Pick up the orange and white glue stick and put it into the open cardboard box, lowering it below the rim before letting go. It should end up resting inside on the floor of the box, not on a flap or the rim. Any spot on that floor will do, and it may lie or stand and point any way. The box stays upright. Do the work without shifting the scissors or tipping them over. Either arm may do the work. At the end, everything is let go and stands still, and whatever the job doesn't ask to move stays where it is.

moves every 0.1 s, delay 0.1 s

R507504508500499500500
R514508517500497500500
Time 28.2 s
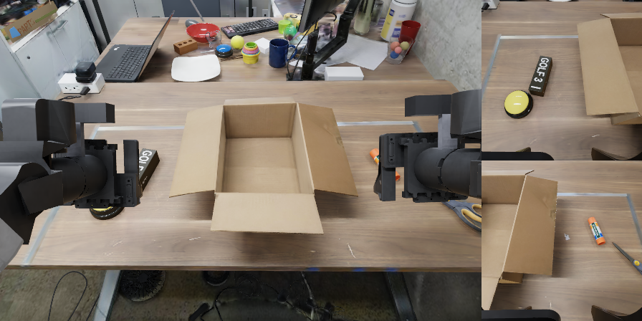C546 R568604331499569572600500502074 L446604333503568573600499496074

R521514526501495500500
R526522534500494500500
R522525534499492500500
R521526534499491500500
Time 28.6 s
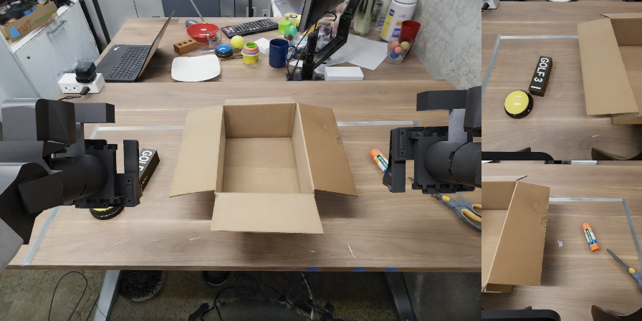C546 R575606338498568573600500502074 L446604333503568573600499496074

R520523535500490500500
R522522535501490500500
R523525535501491500500
R523528535501491500500
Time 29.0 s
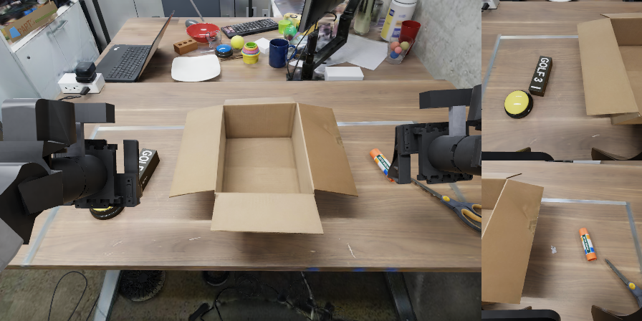C546 R583613349493568573600501508074 L446604333503568573600499496074

R521529533501491500500
R522531533500491500500
R522532532500491500500
R522532531501491500500
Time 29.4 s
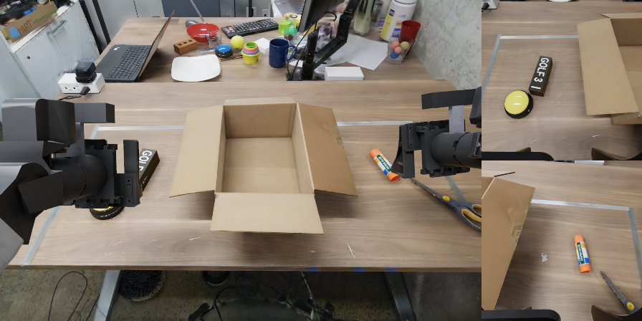C546 R591620358489567573599501514074 L446604333503568573600499496074

R521534529500492500500
R519535525500493501500
R517533523500493501500
R514530518500494501500
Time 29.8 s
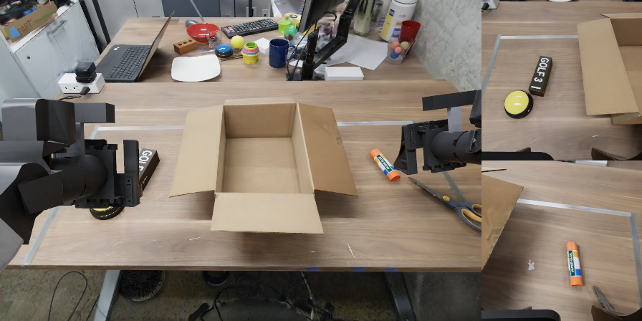C546 R597627367485566574598501519074 L446604333503568573600499496074

R509523512499495501500
R507522509499496500500
R506522508499496501500
R506525507498497501500
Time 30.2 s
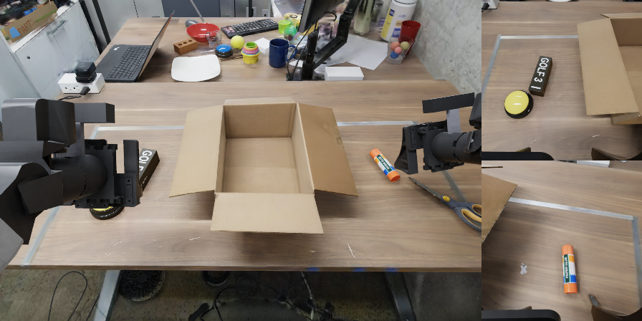C546 R599630370484565574598500522074 L446604333503568573600499496074

R507527506497498501500
R506527504497498501500
R506525504497498501500
R506525505498498501500
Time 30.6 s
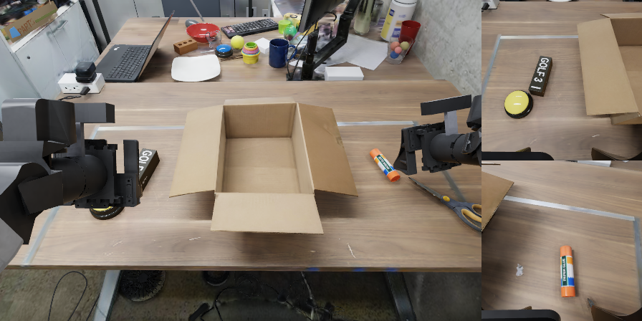C546 R600633371483565574597500523074 L446604333503568573600499496074

R506524504498498501500
R505523503497498502500
R504521501497498502500
R503519500497498502500
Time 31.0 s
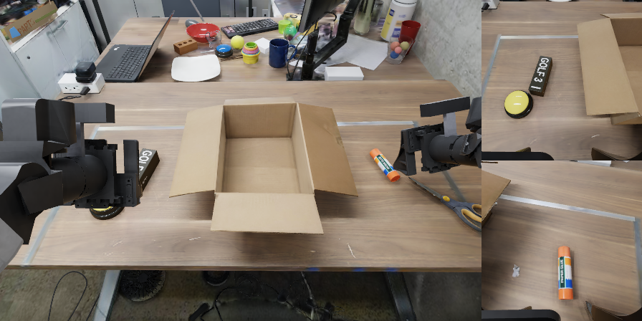C546 R601634373482565574597500523074 L446604333503568573600499496074

R502519499497499501500
R502519499497499501500
R502519498497499501500
R501518498496499502500
